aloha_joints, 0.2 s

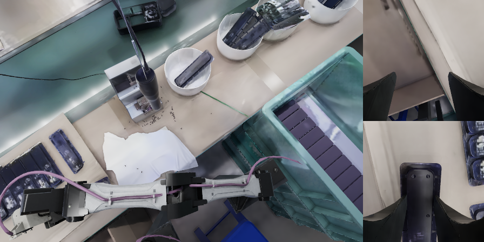R joints 63 155 150 -44 -14 -21, 261 367 65, 6 67 -74, 100 -3 5, 36. L joints 72 90 80 -49 1 2, 113 568 177, 18 49 -85, 94 -34 0, 72. Camera 153 0 759, 23 -13 -96, -50 -87 0
[1.263, 1.567, 1.396, -0.857, 0.022, 0.035, 0.83, 1.104, 2.710, 2.614, -0.769, -0.252, -0.361, 0.42]

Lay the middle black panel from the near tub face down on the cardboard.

[1.263, 1.567, 1.396, -0.857, 0.022, 0.035, 0.85, 1.113, 2.747, 2.644, -0.765, -0.260, -0.362, 0.18]
